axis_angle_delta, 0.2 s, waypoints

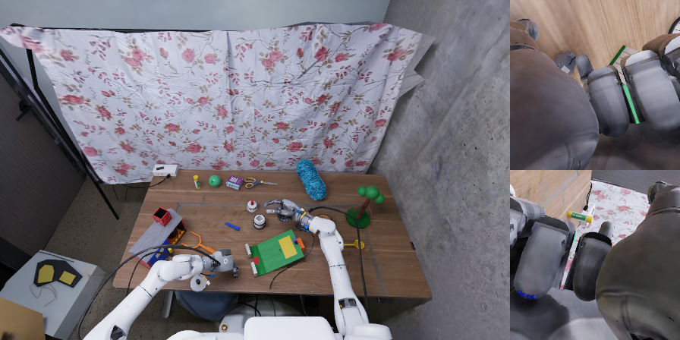R 595 3 217, -20 98 -6, -82 -13 56, 46, tips -62 -140 231, -59 -196 231, -26 -143 131, -7 -150 124, 12 -154 121. L 394 208 58, 44 20 -87, 43 -90 1, 47, tips -58 137 228, -58 194 228, -20 146 129, -1 149 124, 18 153 119. Camera -65 66 1251, 66 -1 -75, 0 -100 0

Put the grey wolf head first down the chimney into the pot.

right position: 0.0 0.0 0.0; rotation: 0.66 0.41 0.63 0.1; gripper: 4.8; thumb: 0.0 -0.1 0.0; index: 0.0 0.0 0.0; middle: 0.0 0.0 0.0; ring: 0.0 0.0 0.0
left position: -1.1 -0.8 0.1; rotation: -0.10 0.29 -0.95 5.3; gripper: 4.9; thumb: 0.0 0.0 0.0; index: 0.0 0.0 0.0
